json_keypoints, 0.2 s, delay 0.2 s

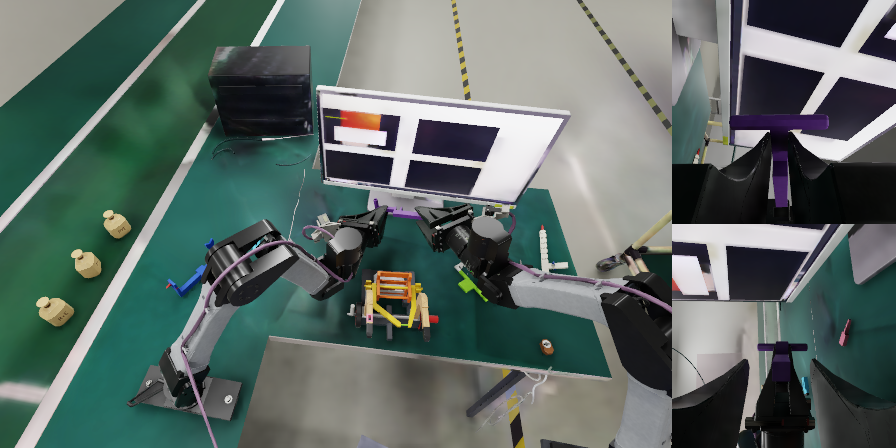R 440 -25 175, 86 49 -17, -5 -24 -97, 46. L 460 72 148, 99 -17 -1, 5 23 97, 12. Camera -141 80 869, 60 11 -79, 18 -98 0
{"right": {"points": [337.1, -83.0, 194.8, 441.7, -16.8, 206.6, 438.1, -32.3, 143.0]}, "left": {"points": [341.9, 92.2, 149.8, 461.0, 75.5, 163.3, 459.3, 68.1, 132.6]}}

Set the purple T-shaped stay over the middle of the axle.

{"right": {"points": [337.2, -84.0, 193.5, 440.6, -23.2, 183.2, 439.5, -27.9, 163.8]}, "left": {"points": [341.8, 92.1, 149.7, 460.5, 73.4, 157.8, 459.4, 68.8, 138.4]}}
